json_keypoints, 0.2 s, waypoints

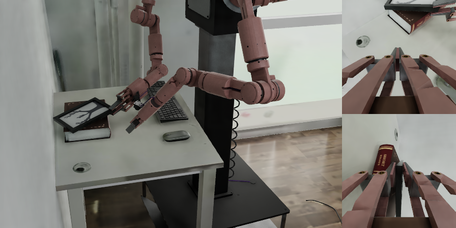R 455 -8 85, 83 51 -24, 22 9 97, 16. L 439 206 103, 44 -48 -76, -73 -68 0, 0. Base. Head 0 52. Camera 764 1554 867, -30 -84 -45, -94 34 0
{"right": {"points": [355.9, -69.0, 113.9, 451.1, -9.7, 67.7, 459.2, -6.3, 102.5]}, "left": {"points": [386.0, 263.0, 194.6, 431.7, 199.2, 103.3, 446.3, 212.8, 103.3]}, "base": [0.0, 0.0, 0.000], "head": [0.000, 0.902]}

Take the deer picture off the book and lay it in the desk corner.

{"right": {"points": [353.7, -71.4, 138.0, 450.2, -11.0, 98.7, 454.8, -9.0, 118.1]}, "left": {"points": [386.0, 262.8, 194.7, 431.7, 199.1, 103.4, 446.4, 212.6, 103.5]}, "base": [-0.3, 0.0, -0.001], "head": [0.000, 0.900]}
